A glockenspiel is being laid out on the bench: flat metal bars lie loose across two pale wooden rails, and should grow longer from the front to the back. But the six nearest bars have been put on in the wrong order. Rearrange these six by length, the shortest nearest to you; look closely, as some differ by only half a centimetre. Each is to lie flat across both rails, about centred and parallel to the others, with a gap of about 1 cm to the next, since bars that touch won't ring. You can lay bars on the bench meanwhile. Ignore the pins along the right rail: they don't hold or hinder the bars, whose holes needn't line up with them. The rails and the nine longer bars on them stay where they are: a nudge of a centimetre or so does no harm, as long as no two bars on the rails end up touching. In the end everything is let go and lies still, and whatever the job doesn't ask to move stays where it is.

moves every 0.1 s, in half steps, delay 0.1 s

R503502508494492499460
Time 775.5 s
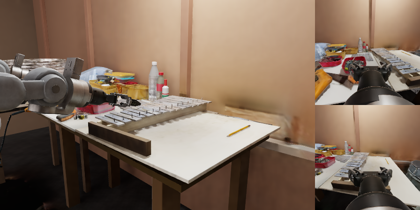C513 R474548451558529576580497440102e377520320 L398545531577527558560501420102e264519436

R507504512492486499460
R519502524483474498460
R522508531476464499464
R533500535472458494476
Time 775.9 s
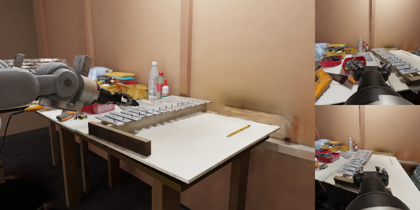C513 R474550454546537581588493453056e390521319 L398545531577527558560501420102e264519436

R533504538472456494487
R535504538472456494500
R533508538471454495500e684450523
R535508538469454494500e682438537
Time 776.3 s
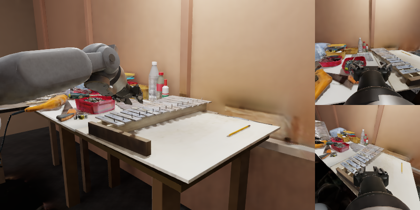C513 R479551462520552583598485485038e422518320 L398545531577527558560501420102e264519436

R539510536468456495500
R537510537469456496500
R540508537471456495500
R541508539471458495500
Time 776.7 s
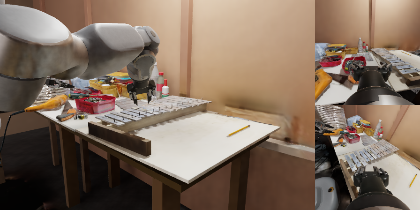C513 R483554469495569572596484522038e452508333 L398545531577527558560501420102e264519436

R538508539471458495500
R535506544472456497500
R536506543470456498500
R535506541472460497500e561440635
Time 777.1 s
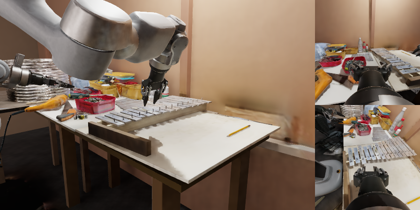C513 R488556476476583551583490555038e470501356 L398545531577527558560501420102e264519436

R531504536475464497500e547434626
R526504523480476498500
R519504518488486497500
R509504505494494499500
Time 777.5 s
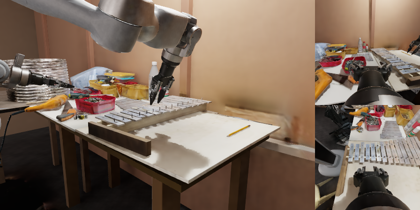C513 R493557482468589532568498573038e478491378 L398545531577527558560501420102e264519436

R504502502e509480508
Re507482499
R508500497
hold
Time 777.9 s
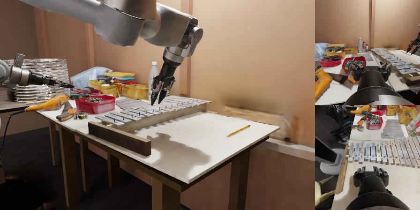C513 R493557483468590530567499575038e479489381 L398545531577527558560501420102e264519436

hold
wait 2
R493504511
R485508522
R466516545
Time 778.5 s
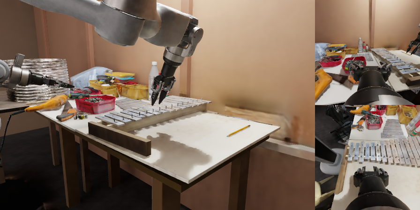C513 R493558484468590530567499574038e479488382 L398545531577527558560501420102e264519436

R458522559e499490541
R443530576e496490559
R444536580
R442532579
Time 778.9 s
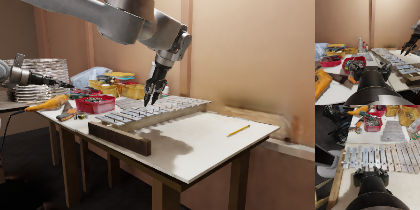C513 R486561494468590530567499574038e478488389 L398545531577527558560501420102e264519436

R451530567498502501500
R469526545
R478524530
R492514512e500492513
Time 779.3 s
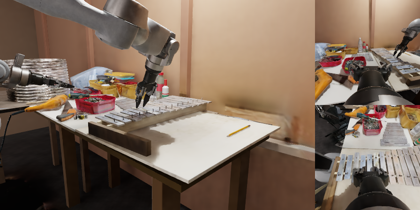C513 R476567509468590530567500574038e474490401 L398545531577527558560501420102e264519436

R495508504e504490502
R504502499
hold
hold
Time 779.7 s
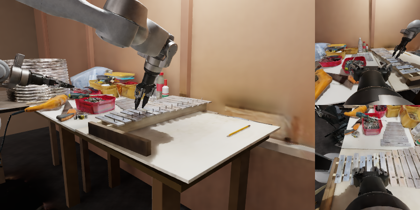C513 R475568510468590530567500574038e474489403 L398545531577527558560501420102e264519436

hold
R502508499
R503518500
R502524499
R496528498
R496522498
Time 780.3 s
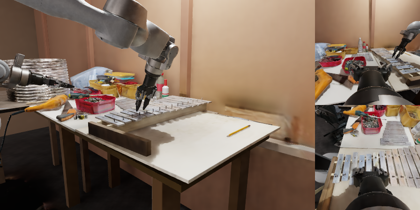C513 R476571510468590530568500574038e473490403 L398545531577527558560501420102e264519436

R496516498
R497508500500500500477e504490499
R497504500500500500477e506486501
R502500496499498498483
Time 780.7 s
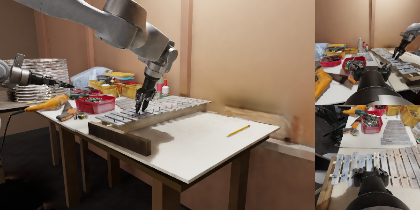C513 R475573510467590530568500573030e473490404 L398545531577527558560501420102e264519436

R502500499499498498486
R500494500500500500486
R497490500500500500486
R497482500
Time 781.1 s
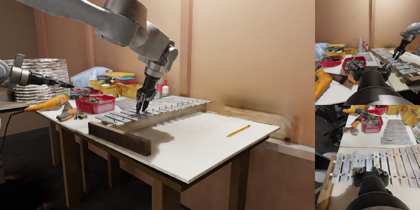C513 R475573510468590530568500574029e474489404 L398545531577527558560501420102e264519436

R497476502
R500482503
R500490503
R497496500
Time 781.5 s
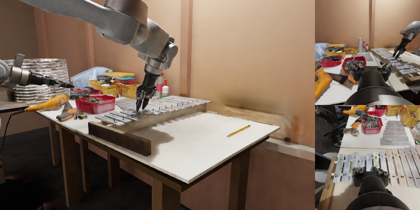C513 R475570510468590530568500574029e474488403 L398545531577527558560501420102e264519436

R497496500
R498496501
hold
hold
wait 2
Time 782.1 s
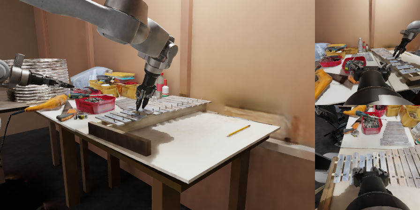C513 R475570510468590530568500574029e474488403 L398545531577527558560501420102e264519436

R503490495
R507478489
R525474465
R539478446
R559488423
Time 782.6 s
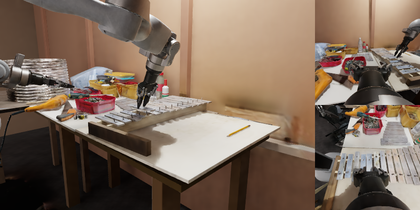C513 R478566505468590529567500574029e476486399 L398545531577527558560501420102e264519436

R564494411
R570500401
R569504397e516478424
R562516408e512480437
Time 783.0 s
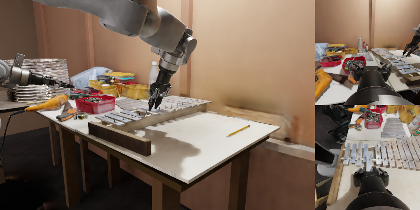C513 R491565487468590530567500574029e480484385 L398545531577527558560501420102e264519436

R561528416
R544552440
R532572454
R514574473
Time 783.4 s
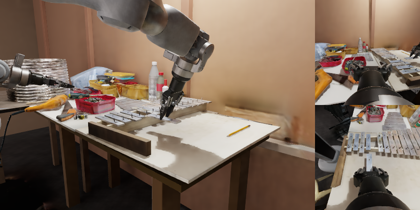C513 R501571473468590530567499574029e481483377 L398545531577527558560501420102e264519436

R506562488
R500544497
R500534497
R500522497
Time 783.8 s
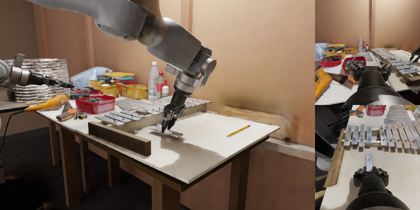C513 R502581471468590530567500574029e480486378 L398545531577527558560501420102e264519436

R500518497
R500512497500500500514e502492503
R500508497500500500509e504490502
R503504498499500498507
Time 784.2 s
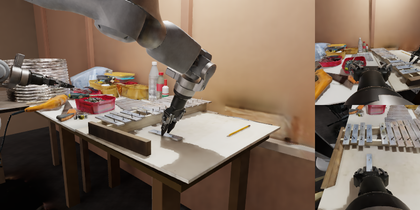C513 R502584471467590530567500574030e479487379 L398545531577527558560501420102e264519436

R504502499
R503502498
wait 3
R500486500
R500470500
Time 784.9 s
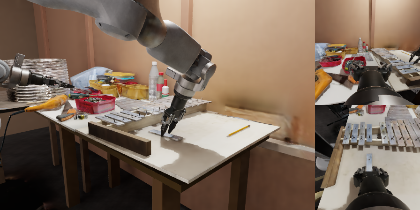C513 R502584471468590530568500574038e480486379 L398545531577527558560501420102e264519436

R494440512
R487418523
R473418557
R462432581
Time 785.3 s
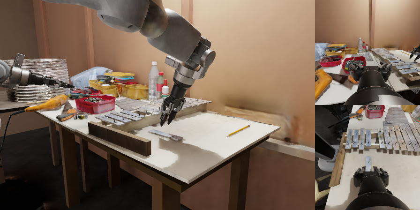C513 R502573473469590529568500573038e481482379 L398545531577527558560501420102e264519436

R445460610
R439480622
R439494625
R443498622
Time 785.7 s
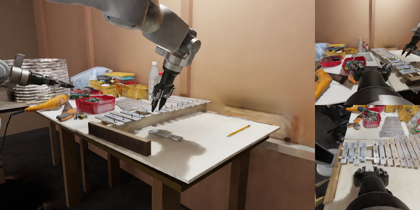C513 R493566491468590530568500574038e481480390 L398545531577527558560501420102e264519436

R454502606
R461506592
R478512559
R484518538
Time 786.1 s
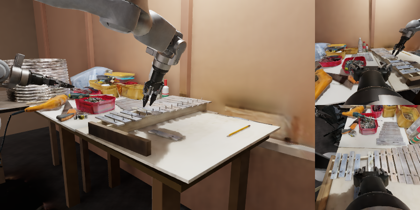C513 R482566514468590530567500574038e474481410 L398545531577527558560501420102e264519436

R497514515
R497508505
R499504498
R498504497
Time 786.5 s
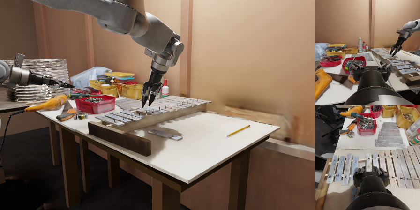C513 R482568518468590530568499574038e471481415 L398545531577527558560501420102e264519436

R496504498
R496504498
hold
hold
hold
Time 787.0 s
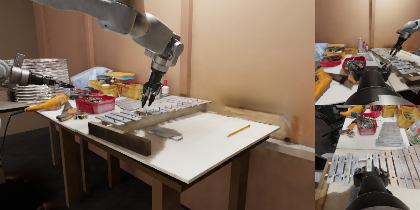C513 R481568517468590530568500574038e471482415 L398545531577527558560501420102e264519436

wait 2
R498508501
R497518502
R498526501
R500526500
R502518499
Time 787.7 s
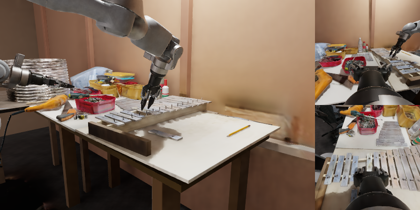C513 R481572518468590530567499574038e470483416 L398545531577527558560501420102e264519436

R500510500
R501506502
R501504502500500500477
R502502499500500500477
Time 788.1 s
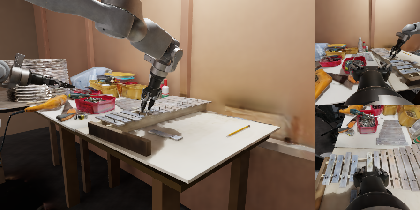C513 R481574518468590530567500574035e470484417 L398545531577527558560501420102e264519436

R502500499500500500483
R500500500500500500486
R500494500500500500486e506486498
R500488500500500500486e508482497
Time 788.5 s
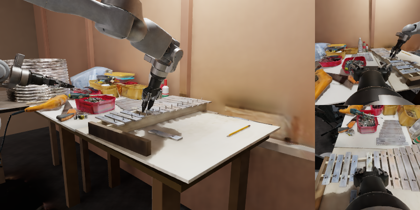C513 R481574518468590530567500574029e470484417 L398545531577527558560501420102e264519436

R504482499
R504476502
R500480503
R500488503
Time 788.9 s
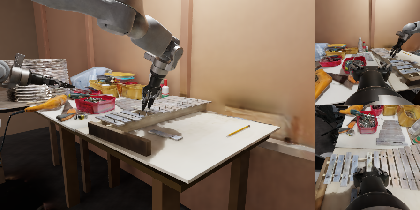C513 R481572517468590529567500574029e471482416 L398545531577527558560501420102e264519436

R500492503
R500494503
R500494503
R500494503
R500494503
R500496503
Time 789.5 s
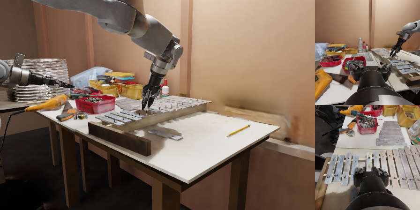C513 R481571517468590530567500574029e471481416 L398545531577527558560501420102e264519436

hold
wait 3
R496488495
R493476491
R479478473
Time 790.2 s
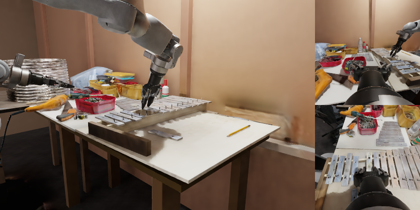C513 R481569517468590530567500574029e472481414 L398545531577527558560501420102e264519436

R465488456
R466512460
R470530472
R482534486
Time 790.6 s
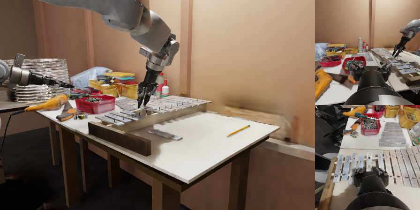C513 R476568511468590530568499574029e476481405 L398545531577527558560501420102e264519436

R494532492
R500524497
R502520496
R500514497499500498514
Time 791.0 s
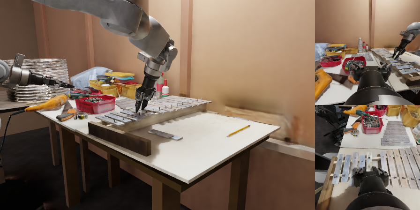C513 R475572510468590530567500574029e476483404 L398545531577527558560501420102e264519436

R500510497499502498509
R500508497500500500506
R499508496
R499508496
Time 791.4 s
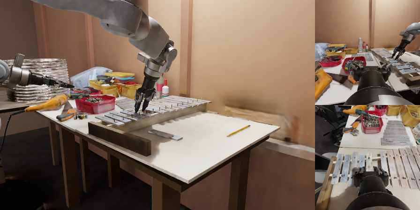C513 R475573510468590530567499574037e476483404 L398545531577527558560501420102e264519436

R499506496
R500504497
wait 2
R500490497
R502476499
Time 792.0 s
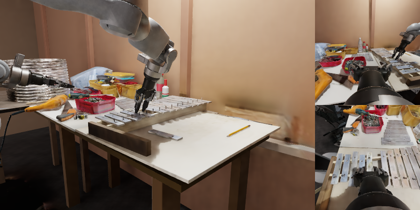C513 R475573510468590530567500574037e476483404 L398545531577527558560501420102e264519436

R494462492
R484454487
R463466466
R449478451
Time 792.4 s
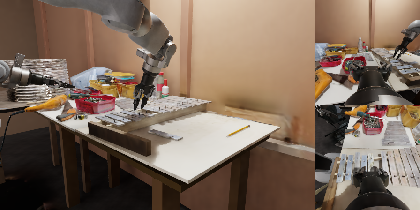C513 R474569508468590529568500574037e478481401 L398545531577527558560501420102e264519436

R444492445
R443502448
R459508464
R473512478
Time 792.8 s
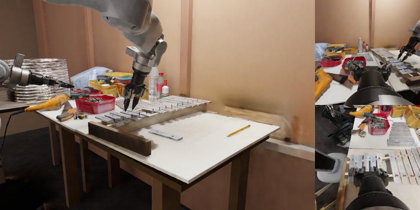C513 R464567497468590530568499574037e480482388 L398545531577527558560501420102e264519436

R487508493
R493502498
hold
hold
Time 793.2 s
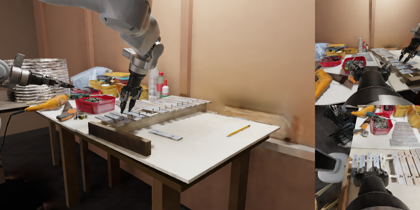C513 R462568495468590530567500574037e480483385 L398545531577527558560501420102e264519436

hold
R501508502
R501516502
R500526500
R500526500
R500518500
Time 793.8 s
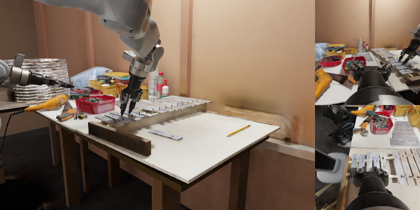C513 R462571495468590530567499574037e480484385 L398545531577527558560501420102e264519436

R501512502
R501510502
R500506500499500498478
R500502500499500498478
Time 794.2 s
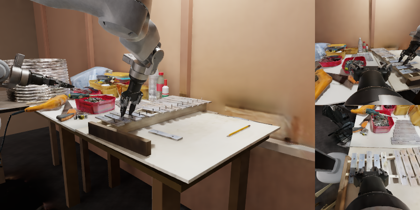C513 R462574495468590530567500574034e480485386 L398545531577527558560501420102e264519436

R500498503500500500484
R500498503500500500486
R500492503500500500486e505484503
R500488503500500500486e507482502
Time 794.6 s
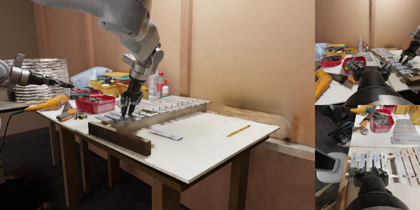C513 R462574495468590530568500574029e480485386 L398545531577527558560501420102e264519436

R502480503
R501476502
R500484500
R500490503
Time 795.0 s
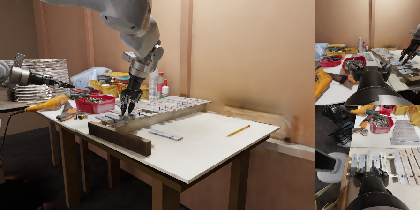C513 R462571495468590529568500574029e481482386 L398545531577527558560501420102e264519436

R500494503
R500494503
R500494503
R500494503
R500496503
hold
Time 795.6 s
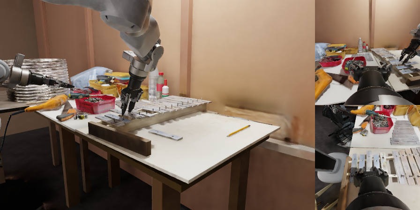C513 R462571495468590529568500574029e481482386 L398545531577527558560501420102e264519436

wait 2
R502488506
R505478509
R525474529
R543478545
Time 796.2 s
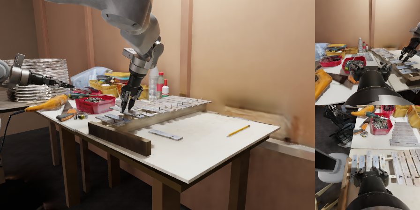C513 R462568496468590529567500574029e481481388 L398545531577527558560501420102e264519436

R563486567
R576496580
R576508577
R571516564
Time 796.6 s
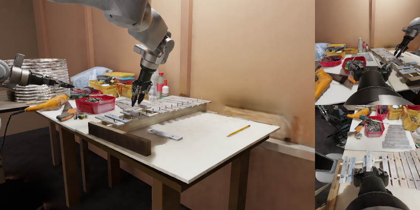C513 R472565510467590530566500575029e478479402 L398545531577527558560501420102e264519436

R551530539
R536538523
R518538504
R508534497
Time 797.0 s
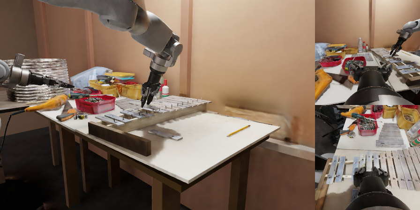C513 R480569518468590530567499574029e472479415 L398545531577527558560501420102e264519436

R505526496
R503520498
R502514496499500498514
R503512495499500498509
